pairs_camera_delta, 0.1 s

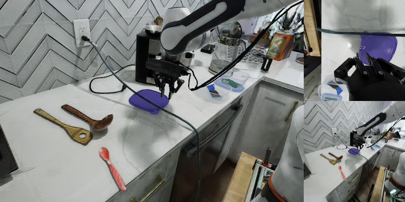R 63 -24 836, -7 85 52, -87 -31 39, 33. Camera 471, 7 -85 -53

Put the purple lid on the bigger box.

position x=-2 y=+8 z=+3 rotation rx=+0.4 ry=+0.3 rz=+0.5 grip=-1
